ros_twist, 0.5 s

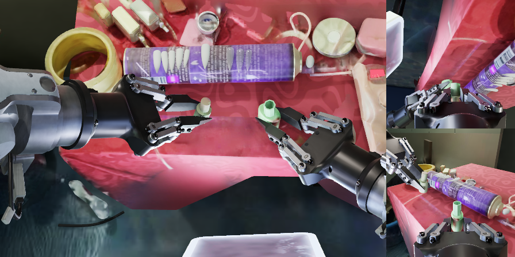R 589 -20 15, 62 67 -40, 73 -68 0, 22. L 572 62 66, 30 -67 -67, 92 38 3, 19. Camera 299 2 704, 37 10 -93, 4 -99 -10

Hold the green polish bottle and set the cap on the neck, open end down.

right_twist: {linear: {x: 0.000, y: 0.000, z: 0.000}, angular: {x: 0.00, y: 0.00, z: 0.00}}
right_gripper: {position: 0.000}
left_twist: {linear: {x: -0.002, y: -0.057, z: 0.016}, angular: {x: -0.29, y: -0.08, z: -0.06}}
left_gripper: {position: 0.000}
